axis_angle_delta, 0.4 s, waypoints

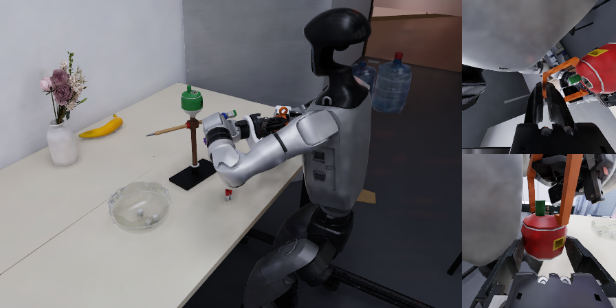R 145 -15 134, -39 92 -1, 92 39 0, 60. L 129 7 224, -61 -80 1, 41 -32 -85, 5. Camera -264 889 718, 46 -72 -52, -84 -54 0

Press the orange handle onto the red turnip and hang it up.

right position: 0.0 0.0 0.0; gripper: 4.5
left position: 0.1 -0.1 -0.5; rotation: -0.78 0.56 0.28 0.1; gripper: 0.0
